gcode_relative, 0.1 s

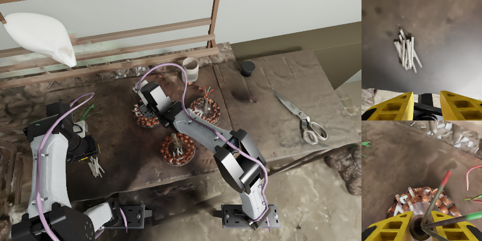R 416 148 129, 55 52 -65, 69 -73 0, 16. L 202 325 148, 0 0 -100, 36 -93 0, 25. Camera 19 3 867, 39 0 -92, 0 -100 -1

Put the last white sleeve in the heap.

T1 G91 G1 X0.0 Y0.0 Z0.0 A-0.1 B-0.2 C0.0 S0.0
T2 G91 G1 X0.0 Y0.0 Z0.0 A0.0 B0.0 C0.0 S25.8
